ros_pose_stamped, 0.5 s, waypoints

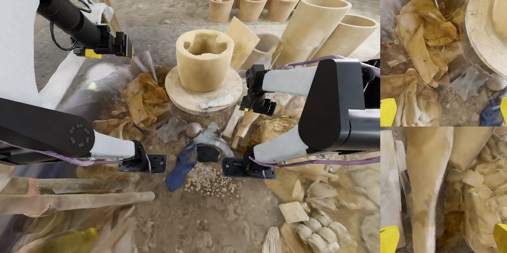R 260 -294 235, 17 -43 -88, -45 -83 32, 85. L 280 270 501, 49 1 -87, 0 -100 -1, 94. Camera -97 -8 737, 46 5 -89, 5 -100 -3
right_pose: {position: {x: 0.2604, y: -0.2941, z: 0.2351}, orientation: {x: 0.948, y: -0.209, z: 0.136, w: 0.198}}
right_gripper: {position: 0.0850}
left_pose: {position: {x: 0.2799, y: 0.2704, z: 0.5009}, orientation: {x: -0.967, y: 0.002, z: -0.253, w: 0.007}}
left_gripper: {position: 0.0944}

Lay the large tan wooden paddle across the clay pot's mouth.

right_pose: {position: {x: 0.2866, y: -0.3093, z: 0.1004}, orientation: {x: 0.943, y: -0.215, z: 0.134, w: 0.216}}
right_gripper: {position: 0.0849}
